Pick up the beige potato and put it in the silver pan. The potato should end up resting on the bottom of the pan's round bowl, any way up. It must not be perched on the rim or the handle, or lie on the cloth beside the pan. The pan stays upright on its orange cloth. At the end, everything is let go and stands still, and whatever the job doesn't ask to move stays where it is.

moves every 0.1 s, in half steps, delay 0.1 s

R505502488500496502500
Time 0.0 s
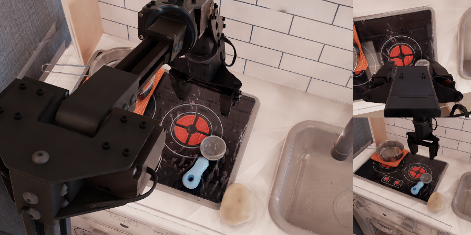C557 R509632342512599500413510549056

R507510469498494504500
R518514437499488508500
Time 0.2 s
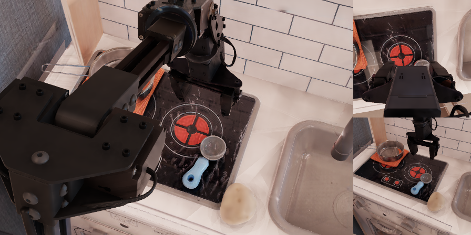C557 R509632342512599500411511545056

R530516410497482510500
R536518395497486512500
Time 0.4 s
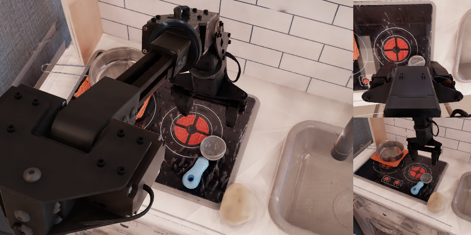C557 R511634335510599500407509536056

R538518393501484512500
R531518408501488510500
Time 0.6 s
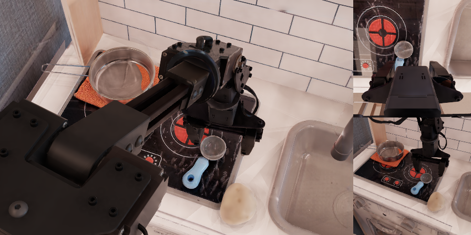C557 R515636326507600500404507526056

R527516424499496510500
R515512449499498508500
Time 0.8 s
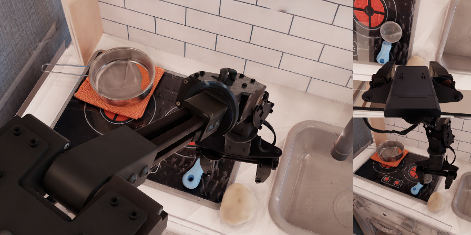C557 R518637318504600500402504519056

R509512463499502506500
R502508480
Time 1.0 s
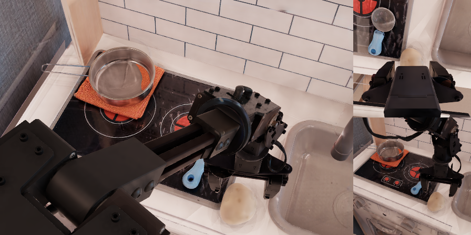C557 R520638314503600500401503517056

R497504490500506504500
R497502494500506502500
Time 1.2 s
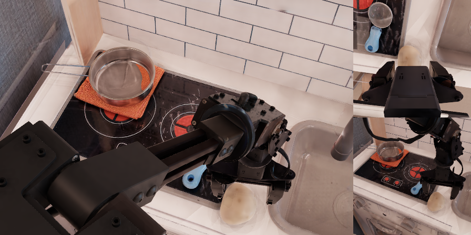C557 R520639312503600500401503516056

R495502493
R495502493
R495504493
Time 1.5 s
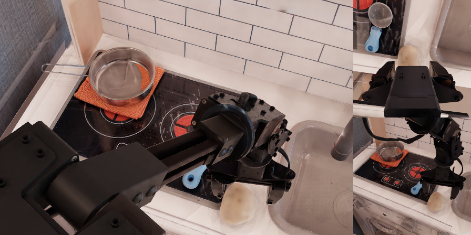C557 R520639312503600500401503516056

R498502496
hold
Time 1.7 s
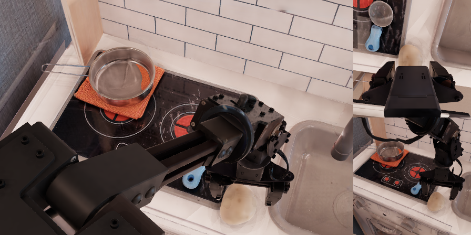C557 R520639312502600500401502517056

hold
hold
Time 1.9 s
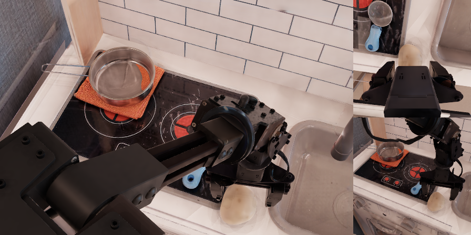C557 R520639312502600500402502518056

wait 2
R498510500
R498520498
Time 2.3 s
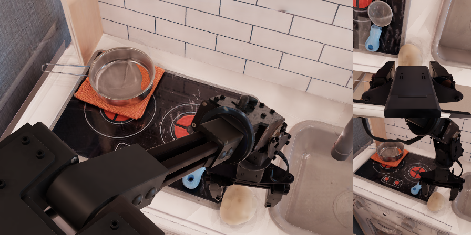C557 R520639312502600500402502518056

R496534498
R498542498
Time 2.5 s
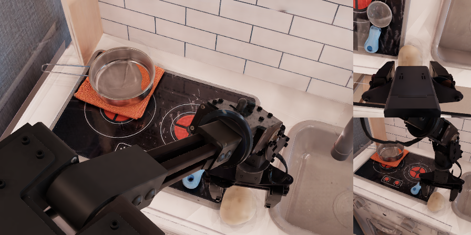C557 R520640312503600502402503518056

R496544496
R496538496
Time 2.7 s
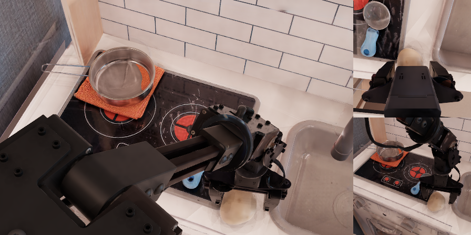C557 R520644312504600502402503518056

R496526496
R496518498
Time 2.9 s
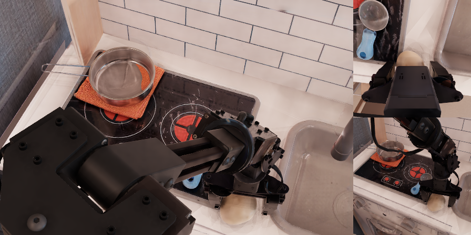C557 R520647312503600502402503518056

R498512498
R498508498
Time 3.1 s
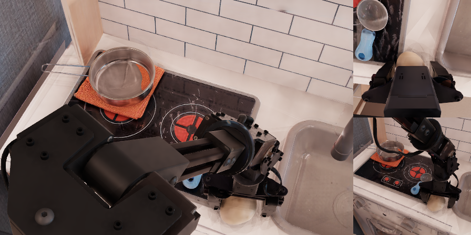C557 R520648312503600502402503518056

R498506498
R498506498
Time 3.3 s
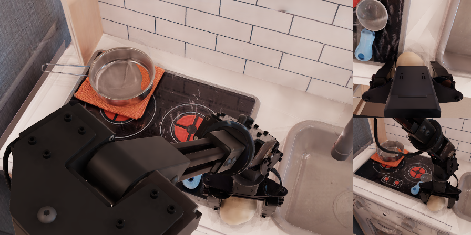C557 R520648312503600502402502518056

R498506498
R498504498
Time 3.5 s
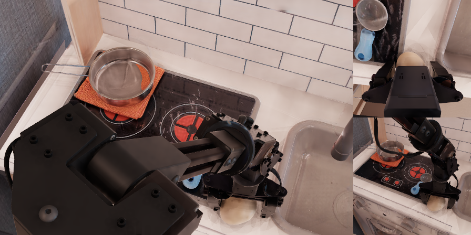C557 R520649312503600501402502518056

hold
hold
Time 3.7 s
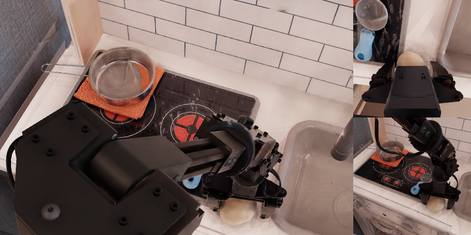C557 R520649312502600501402502518056

hold
R500500500500500500460
R500500500500500500460
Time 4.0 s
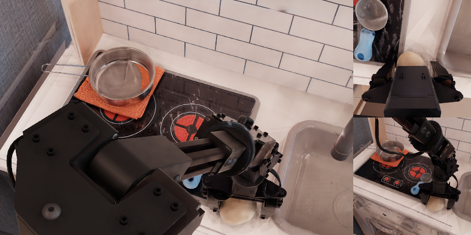C557 R520649312502600501402502518050

R500500500500500500460
R500500500500500500460
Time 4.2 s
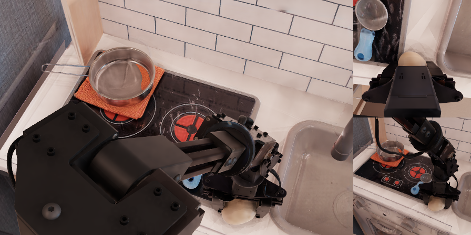C557 R520649312502600501402502518043

R500500500500500500460
hold
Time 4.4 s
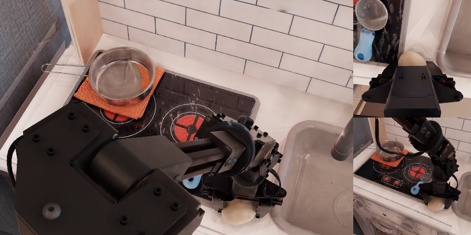C557 R520649312502600501402502518043

R498486502
R497472506
R481450530
R461434553
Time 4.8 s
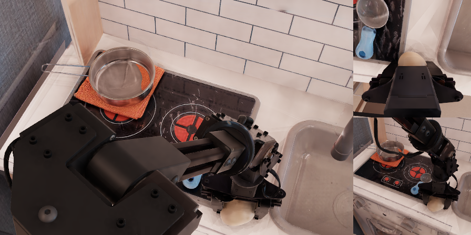C557 R519648311500600499402501521043

R444440583504494496490
R427454598504490498490
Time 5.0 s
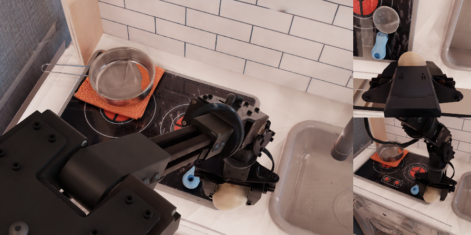C557 R515642316501600499403501523043

R416470603502490500490
R414480605500492500490
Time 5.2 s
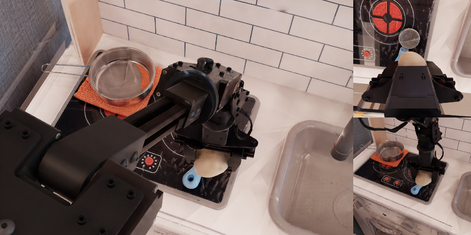C557 R509637326502600501403502523043

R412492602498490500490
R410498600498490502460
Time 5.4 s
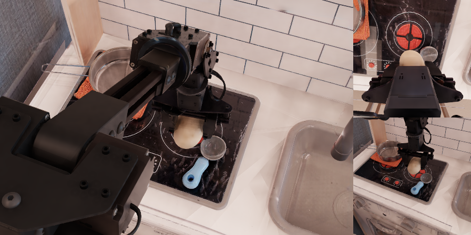C557 R502635336502600502403502523031

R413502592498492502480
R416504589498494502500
